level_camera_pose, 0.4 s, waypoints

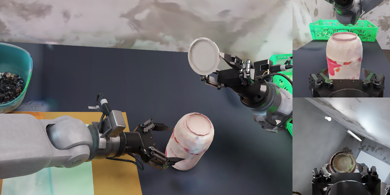R 208 420 468, -83 -54 -15, -55 74 39, 69. L 223 701 446, 89 34 29, 31 0 -95, 87. Camera 780, 16 76 63, 98 -20 0
R552605367417446485445574539069 L556675361589534529531500405087

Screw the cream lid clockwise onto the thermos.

R552605367417446485445574539029 L558676362589534529531500405088
